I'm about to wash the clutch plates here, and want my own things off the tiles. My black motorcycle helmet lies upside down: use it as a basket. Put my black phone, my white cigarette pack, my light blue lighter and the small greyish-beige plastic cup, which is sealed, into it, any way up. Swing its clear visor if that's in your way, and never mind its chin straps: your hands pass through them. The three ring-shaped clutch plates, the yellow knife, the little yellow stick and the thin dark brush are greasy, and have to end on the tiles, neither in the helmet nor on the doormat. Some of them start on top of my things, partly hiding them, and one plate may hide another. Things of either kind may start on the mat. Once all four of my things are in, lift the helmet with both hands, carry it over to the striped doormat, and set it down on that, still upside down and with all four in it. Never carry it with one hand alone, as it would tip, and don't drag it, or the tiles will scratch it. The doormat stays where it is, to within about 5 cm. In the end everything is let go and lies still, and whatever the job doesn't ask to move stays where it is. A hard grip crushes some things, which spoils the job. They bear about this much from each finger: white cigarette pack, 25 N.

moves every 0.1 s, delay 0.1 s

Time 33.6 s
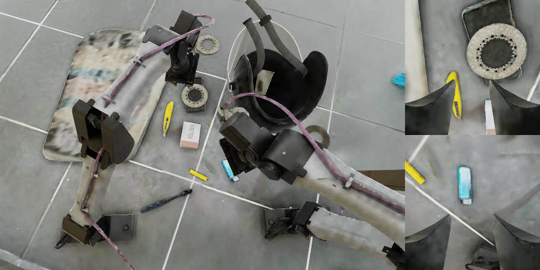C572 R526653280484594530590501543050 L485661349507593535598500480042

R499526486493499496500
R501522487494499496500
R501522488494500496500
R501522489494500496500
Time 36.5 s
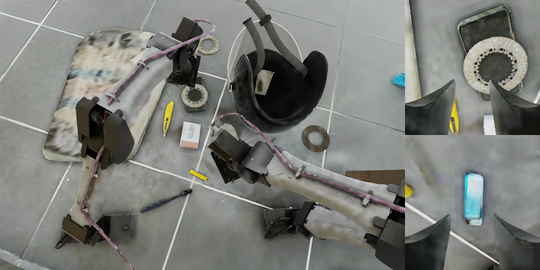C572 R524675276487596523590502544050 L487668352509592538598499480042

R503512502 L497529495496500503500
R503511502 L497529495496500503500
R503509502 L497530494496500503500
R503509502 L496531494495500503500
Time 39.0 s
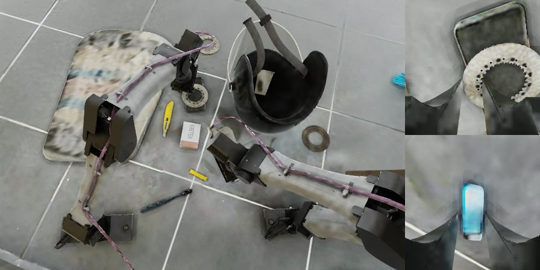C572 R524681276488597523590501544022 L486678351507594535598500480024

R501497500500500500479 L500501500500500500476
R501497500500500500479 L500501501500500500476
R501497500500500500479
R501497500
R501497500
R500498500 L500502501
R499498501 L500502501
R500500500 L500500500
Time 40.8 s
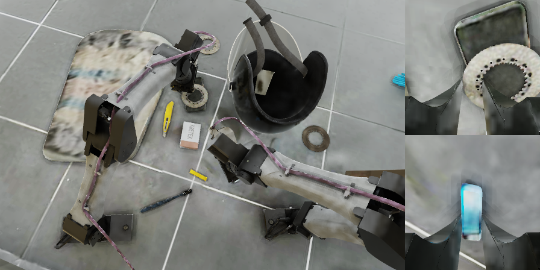C572 R526680275490597522590500544023 L485678350506594533598501480024

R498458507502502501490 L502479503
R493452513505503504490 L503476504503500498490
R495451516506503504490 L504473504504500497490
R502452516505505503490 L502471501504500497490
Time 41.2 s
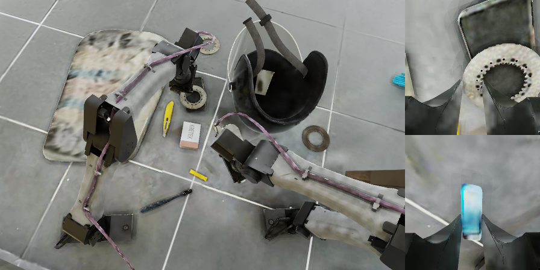C572 R528668275491597522591499542020 L484676349504595531598502480024

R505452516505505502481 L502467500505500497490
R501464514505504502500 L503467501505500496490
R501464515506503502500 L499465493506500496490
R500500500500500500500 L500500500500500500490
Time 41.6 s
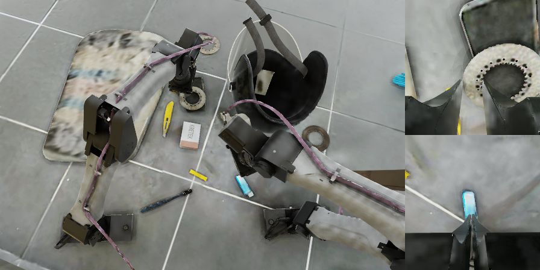C572 R531657277492597525593498537000 L483676347503596529598503480024

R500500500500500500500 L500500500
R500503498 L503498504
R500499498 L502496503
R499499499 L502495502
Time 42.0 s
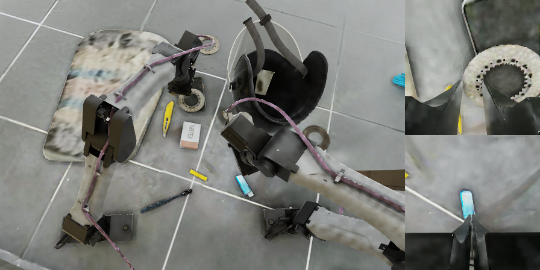C572 R532657277493597525593498537000 L483677347502596528598504480024

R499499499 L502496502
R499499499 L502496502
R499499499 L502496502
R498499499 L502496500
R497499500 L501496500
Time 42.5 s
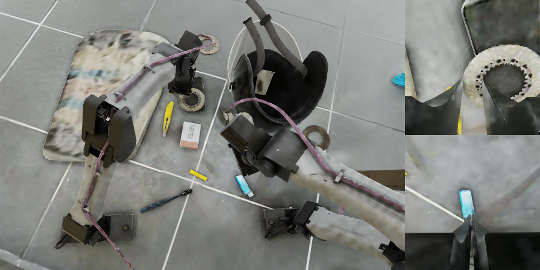C572 R532657277493597524593497537000 L483677347502596529598503480024

R497499500 L501495500
R497499501 L501495499
R498499501 L501495499
R498498501 L501495499
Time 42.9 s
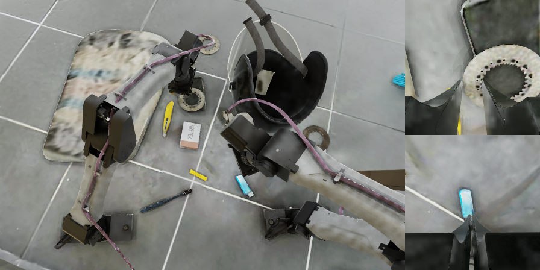C572 R532657277494597524593497537000 L483677347503596529598503480024

R498498501 L501495499
R498499501 L501495499
L501495500
L501495500
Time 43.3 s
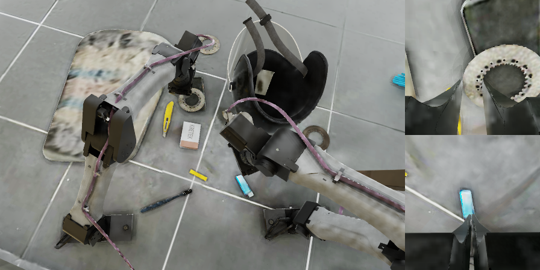C572 R532657277493597524593497537000 L483677347503596529598503480024

L501495500
L501496500
R500500497 L501489500
R501501495 L501482500
R502502493500499501514 L501471500
R503503490500498501506 L502460503504500498490
R504503487500498501506 L498460494506500496490
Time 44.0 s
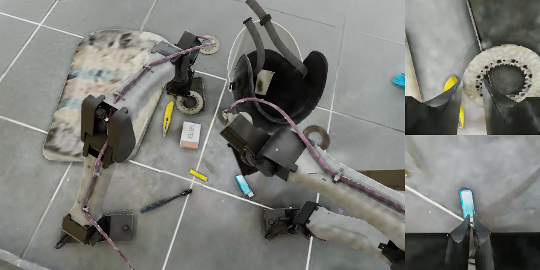C572 R531657277493597524593498537009 L481674343500597523598505480024

R506506485 L494464484508500495490
R506507487499498500500 L491475477505500496490
R507507487499499499510 L488487471503500498490
R506507487499499500510 L487498468
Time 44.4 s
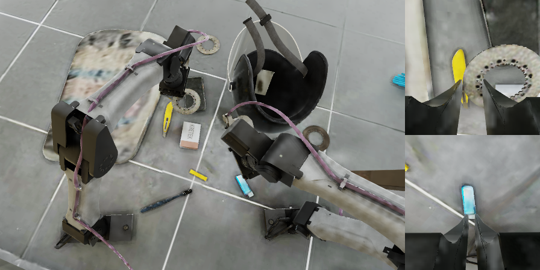C572 R532657275491597524592498540011 L478663337505595531598502480024

R507507486499499500506 L485502462
R507507486499499500510 L486499462501500499490
R507508486499499500510 L487498464503500498490
R507508486499499500505 L487499464503499498490
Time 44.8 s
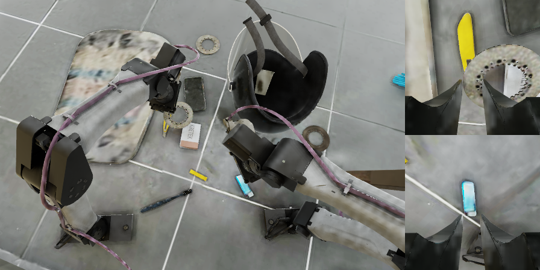C572 R533657272490597524591499542026 L471664323505595531598502479024

R506508487499500500509 L487502464
R506508487499500500509 L486505464501499498490
R506508487499500500506 L486506464
R507508487499499500510 L486508464502499499490
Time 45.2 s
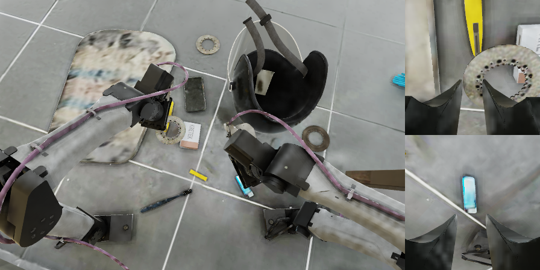C572 R534658269490597523590499543035 L465664309506594533598501479024

R506508487499499500510 L488510465
R507509486499499500506 L487512465502499499490
R507509486499499500506 L487516469
R506509487499500500505 L489516475
